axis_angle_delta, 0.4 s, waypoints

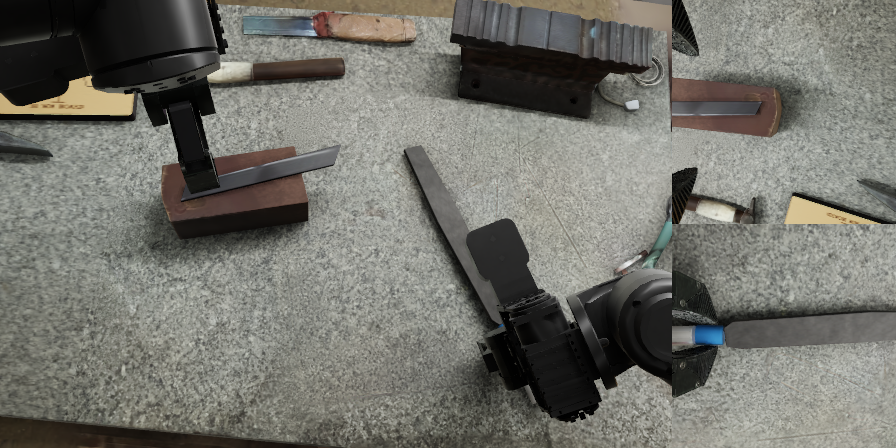R 315 -221 17, 26 -11 -96, 40 -89 21, 19. L 461 141 172, 0 0 -100, 95 32 0, 95. Camera 143 1 855, 33 -1 -94, 7 -100 3

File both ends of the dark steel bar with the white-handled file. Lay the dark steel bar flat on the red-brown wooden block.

right position: 0.0 -0.1 -0.1; rotation: -0.27 -0.91 -0.31 0.1; gripper: 4.6
left position: 0.0 0.0 0.0; rotation: 0.29 -0.89 -0.36 0.1; gripper: 9.4
